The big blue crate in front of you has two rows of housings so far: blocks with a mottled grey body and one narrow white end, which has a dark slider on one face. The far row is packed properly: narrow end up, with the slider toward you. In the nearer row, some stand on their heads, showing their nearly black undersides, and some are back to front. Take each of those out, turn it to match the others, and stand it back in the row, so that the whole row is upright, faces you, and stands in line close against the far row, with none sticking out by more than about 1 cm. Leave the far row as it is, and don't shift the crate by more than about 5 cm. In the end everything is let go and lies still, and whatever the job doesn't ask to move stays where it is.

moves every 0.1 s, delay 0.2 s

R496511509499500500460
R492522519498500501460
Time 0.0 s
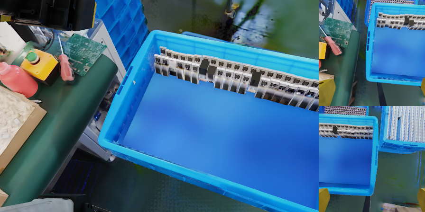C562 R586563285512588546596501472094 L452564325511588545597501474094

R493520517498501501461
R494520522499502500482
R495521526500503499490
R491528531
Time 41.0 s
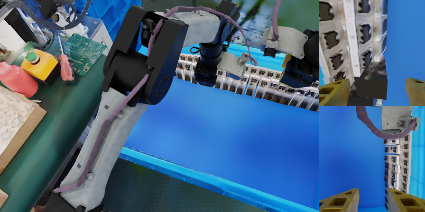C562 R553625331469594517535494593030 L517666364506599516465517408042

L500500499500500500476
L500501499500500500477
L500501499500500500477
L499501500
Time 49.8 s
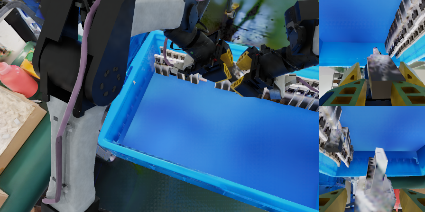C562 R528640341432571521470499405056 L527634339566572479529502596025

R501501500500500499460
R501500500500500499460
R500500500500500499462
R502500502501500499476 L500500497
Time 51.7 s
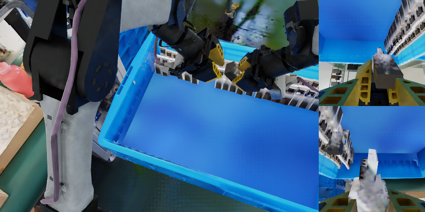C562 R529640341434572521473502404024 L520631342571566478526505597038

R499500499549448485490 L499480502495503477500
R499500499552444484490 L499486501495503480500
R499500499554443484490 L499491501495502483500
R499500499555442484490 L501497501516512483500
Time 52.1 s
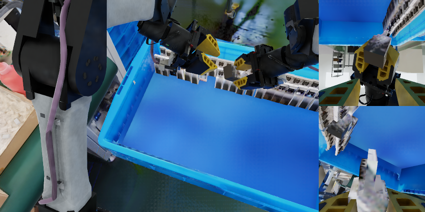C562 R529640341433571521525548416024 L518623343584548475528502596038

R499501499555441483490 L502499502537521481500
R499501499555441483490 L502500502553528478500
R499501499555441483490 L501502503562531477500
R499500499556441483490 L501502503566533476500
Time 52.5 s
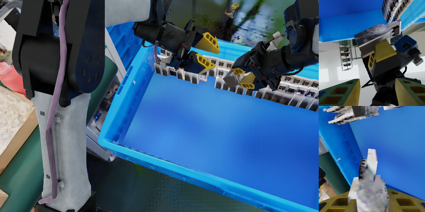C562 R529640341431570520566571475024 L518622342586543473543468584038

R499500499556441483490 L501503504569534475500
R499500500556441483490 L501503504570534475500
R499500499556441483490 L501503505571534475500
R499500499556441483490 L501503505571534475500
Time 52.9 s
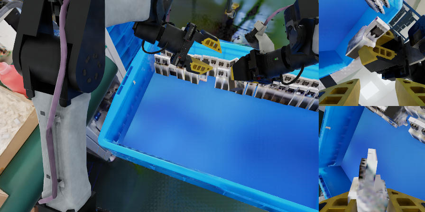C562 R529640340431570518570558541024 L517623342586543472551423539038

R499500499556441483490 L502503505571534474500
R499500499541457488490 L502503505572535474500
R499500499526473493490 L502503505572535474500
R499500499513486497490 L502503505572535474500
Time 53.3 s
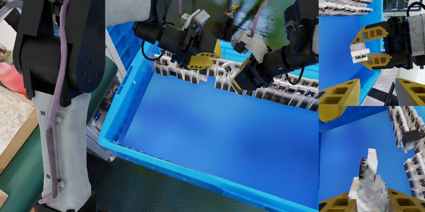C562 R529641340432571517538515591024 L517623342586544473534412467038

R498500499507493499490 L502502505572534474500
R498500499503496500490 L502502506573534474500
R499500498 L502502505573535474500
R499500498 L504505504554525480500
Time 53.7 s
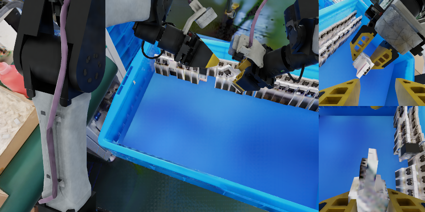C562 R529641341432571517528504596024 L517624342586544473498451413038

R499500498 L507507503534516486500
R498500498 L508509502518509492500
R499500498 L508510501509505495500
R499500498 L509512499505503496500
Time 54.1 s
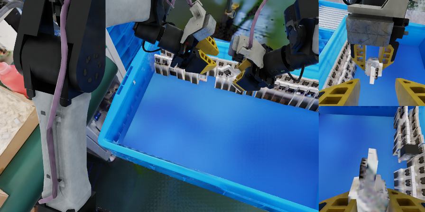C562 R529641341432571517527502596024 L518624344586544475476492403038

R499500498 L510514498503502497500
R499501498 L509514498501502497500
L507510500
L505508501
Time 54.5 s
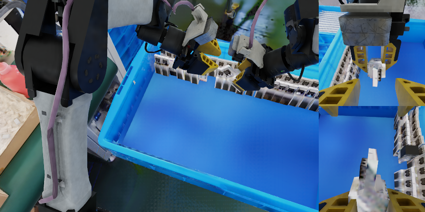C562 R529640341431571517526502596024 L519626343586544475473497404038

L504507500
L504507500
L504507500
L504506499
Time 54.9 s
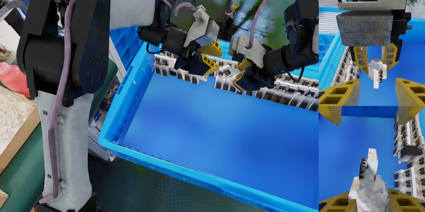C562 R529640341431571517526503596024 L520627344587543475473498404038

L503502500
L502498500
L501497501
L501498501
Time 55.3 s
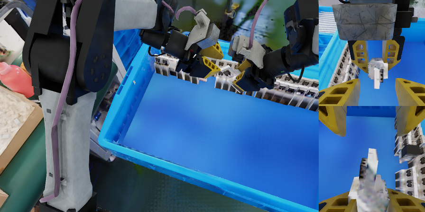C562 R529641340431571517527503596024 L520628343587542474473497404038

hold
hold
L505504498
L510509494
L513513492
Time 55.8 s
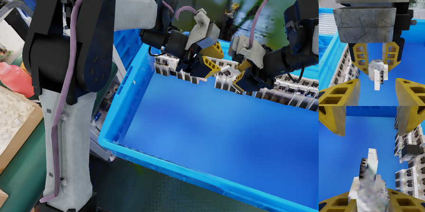C562 R529641340431571517527503596024 L521628343587541474473498404038

L513516491
L508511497
L503508501
L499506501
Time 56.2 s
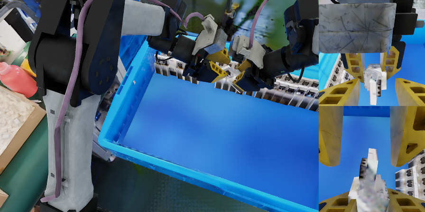C562 R529641340431571517527503596024 L526631341587541473471498404038

L498506500
L497506499
L497506498
L497506498
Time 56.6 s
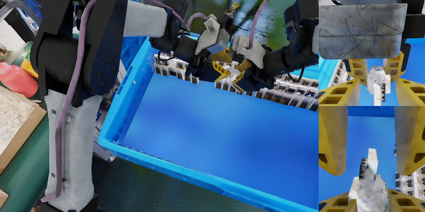C562 R529641340431571517527503596024 L526631341587541474472498404038

L498504500
L498503501500499502462
L499502501501499501462
L499502500500500502485
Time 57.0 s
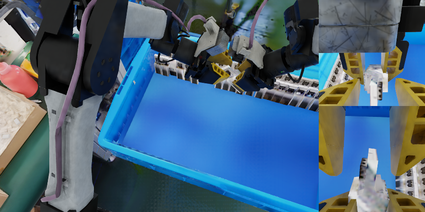C562 R529641340431571516527504596024 L526632341587541474472498404015

R501499502 L499502500500500501488
R501499502 L499501501500500501488
R501499502 L499501501501500501488
R501499502501500499522
R501499502501500499522
R501499502501500499520
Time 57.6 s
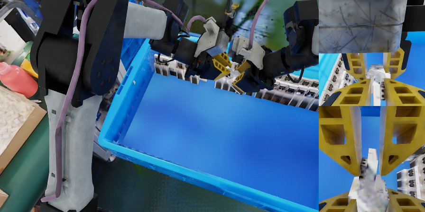C562 R529641340431571516527504596026 L526632341587541474472498404014

R501499502
R501499502 L501498501
R501499502 L501497501
R510489499 L501497501
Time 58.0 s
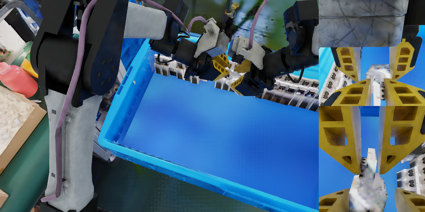C562 R529641340431571516527504596045 L525633341587543474473497404014

R520479496 L501497501
R530471492 L496492504501500500490
R538463489 L490486506
R539457488503499500500 L485482508501500502490
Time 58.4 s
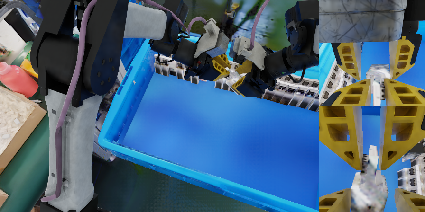C562 R534640338431571515527506596045 L525632341586543474472497404014

R537458485504498500500 L486488511503500507490
R535463481503497501500 L490495513506500512490
R531470479502497501500 L495501510507501514490
R527473480501497502500 L495508511507501518490
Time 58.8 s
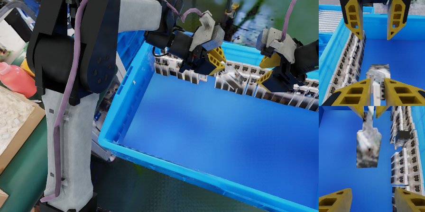C562 R546632336433572518529504596045 L522629345585547475472499404014

R524473482502497502500 L495513513508501522490
R514475487502497502500 L496516515509501525490
R505478491503497502500 L495518514509501526490
R499480495503498502500 L493518514509501527490
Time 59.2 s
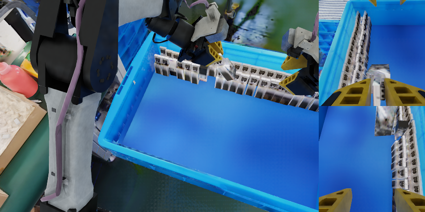C562 R556629331433572516528505596045 L521630352573565481471504404014

R497481497503498502500 L492519515509501528490
R497482497502499502500 L491518516510501528490
R497482497502499502500 L490518516510500528490
R497484499502499502500 L491519514508500524490
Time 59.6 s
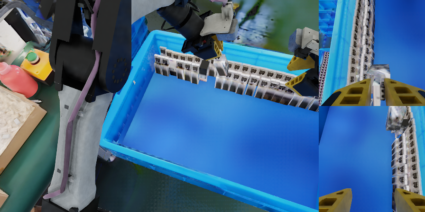C562 R556628330432572516527504596045 L521634358555583488468507406014

R498489500 L492518512506500520490
R499496500 L493517510504499515490
L493514507503499512490
R500502499 L496510505502499508490
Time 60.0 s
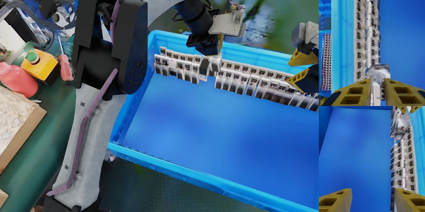C562 R555624330431571517526503596045 L520639362540591493465508406014

R500502500 L499508505501499505490
R500502500 L501507504501499503490
R501502500 L502508504
R501502500 L503508503
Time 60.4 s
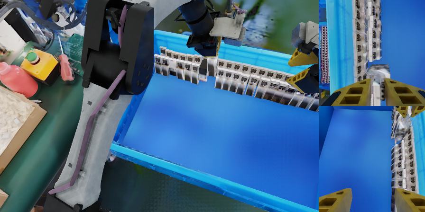C562 R555624330431570517526503596045 L520642364537593494465507406014

R500502500 L503506503
R500502500 L502503502
hold
R501502500
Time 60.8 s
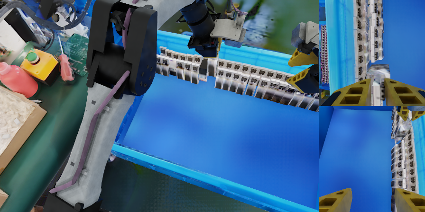C562 R555624330431570517526503596045 L520644364536593493465507407014

hold
hold
hold
hold
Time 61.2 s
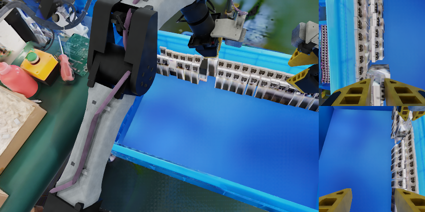C562 R555624330431570517526503596045 L520643365536593494465507407014

hold
hold
hold
hold
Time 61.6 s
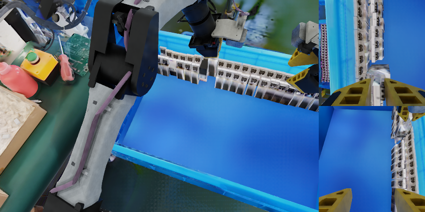C562 R555624330431570517526503596045 L520644364535594494466507406014

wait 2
L499501501501500501490
L497503503501500502490
L498504503
L498505502
L498505500
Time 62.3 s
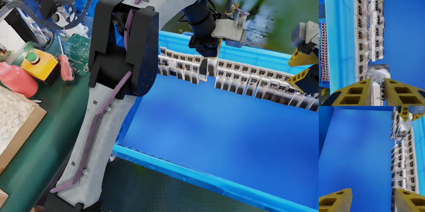C562 R555624330431570517526503596045 L520644365534594495466507406014

L499505499
L499509499
L499513499
L499519499
L498524498
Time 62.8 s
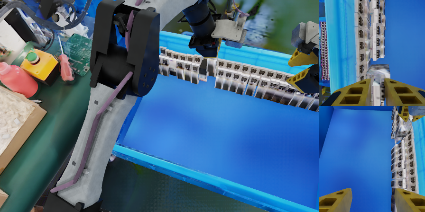C562 R555624330431570517526503596045 L520645366534594496466508406014

L498532498
L498537499
L499530500
L499527501
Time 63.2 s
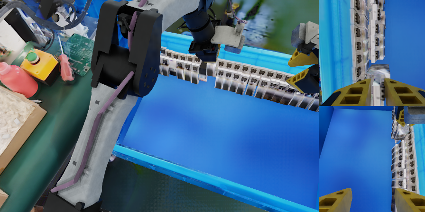C562 R555624330431570517526503596045 L520654365533594494466506406014

L499523501502500500490
L499519501
L499520501
L500519502
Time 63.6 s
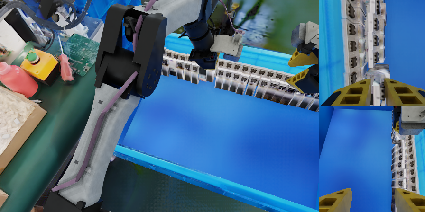C562 R555624330431570517526503596045 L520659365533594495466507406014

L500518501
L500514501501500500490
L502510503
L502508504503500498490
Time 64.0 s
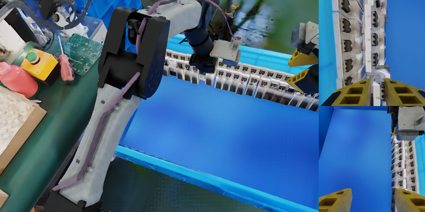C562 R555624330431570517526503596045 L519664365532595495466506406014

L502510503
L501511502
L500509500
L499508498
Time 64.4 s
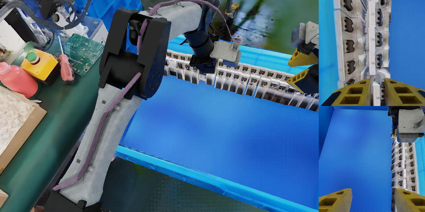C562 R555624330431570517526503596045 L520666366534594497466510406014

L499506498
L499504498
L499504497
L499504497
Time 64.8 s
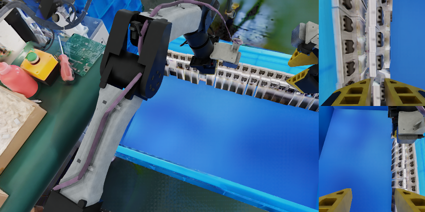C562 R555624330431570517526503596045 L520666366533594497466509406014

L500502498
hold
hold
L500501499500500500521
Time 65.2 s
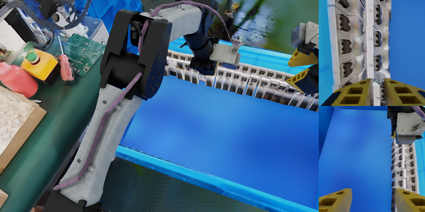C562 R555624330431570517526503596045 L520667366533594497466509406015

L500501499500500500521
L500500499500500500518
L501498501
L501497502
L501497502
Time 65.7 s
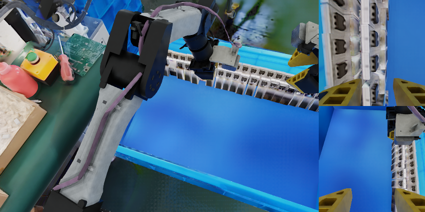C562 R555624330431570517526503596045 L519668365533594496466508406034

L501491502
L501485502
L501477502
L502469503
L502449504
L503428506
L504432508504500498500
L504445508504500498500
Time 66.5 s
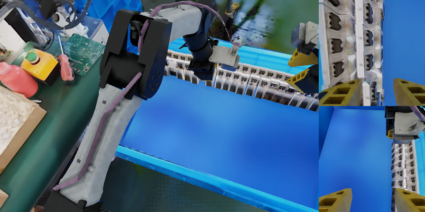C562 R555624330431571517526503596045 L519661365532595495466506406034

L502466503495480499500
L500482499485459501500
L499486499478442502500
L500485500475433502500
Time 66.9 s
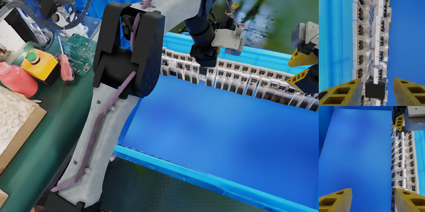C562 R555624330431571517526503596045 L520654366533594497486502401034

L500485500474429502500
L501485502474427502500
L501485503474426502500
L502485503474425502500
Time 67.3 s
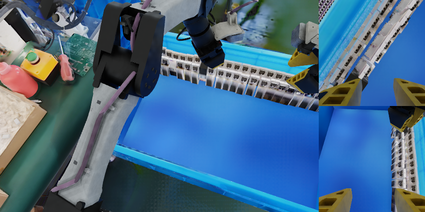C562 R555624330431571517526503596045 L519654365532594495551478417034

L496487510485445504500
L490488517495464507500
L483492525505480512500
L479500527509488514500
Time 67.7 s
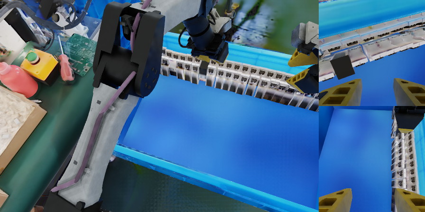C562 R555624330431571517526503596045 L519653365531595495584470455034

L477509521508492515500
L480519513506494515500
L484520509505496514500
L489517509506497512500
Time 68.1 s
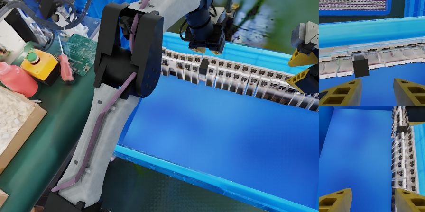C562 R555624330431571517526503596045 L514653371519598505591485462034

L493513508506498510500
L496509508506498508500
L496509508506498507500
L495511507505498507500
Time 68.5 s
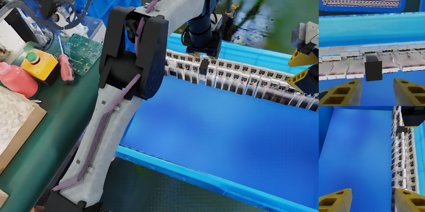C562 R555624330431571517526503596045 L513656371511599509593493463034

L494514506505498507500
L494513504503499506500
L494511502502499505500
L494509502501499504500
